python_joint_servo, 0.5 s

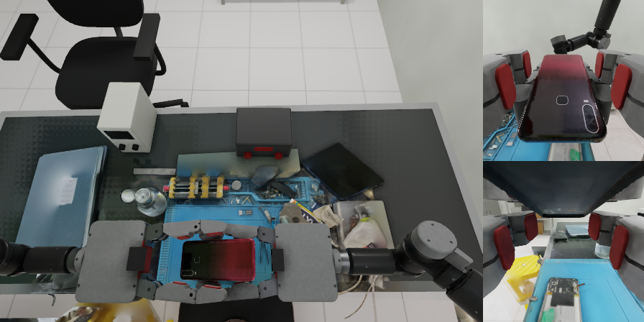R joints -80 72 -135 79 122 -53 71, 298 41 160, 0 100 0, 100 0 -3, 70. L joints -91 -79 111 -92 -105 69 93, 298 -3 209, 1 -100 6, -100 -1 -3, 100. Torso joints 78. Base. Camera 278 -53 732, 39 2 -92, 0 -100 -2
right.servo_j([-1.401, 1.265, -2.349, 1.379, 2.124, -0.925, 1.240])
right.gripper.move(0.070)
left.servo_j([-1.582, -1.385, 1.938, -1.600, -1.825, 1.205, 1.619])
left.gripper.move(0.100)
torso.move(0.078)
base.move(0.000, 0.000, 0.000)

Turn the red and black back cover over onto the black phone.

right.gripper.move(0.069)
left.servo_j([-1.582, -1.413, 1.961, -1.598, -1.798, 1.179, 1.617])
left.gripper.move(0.102)
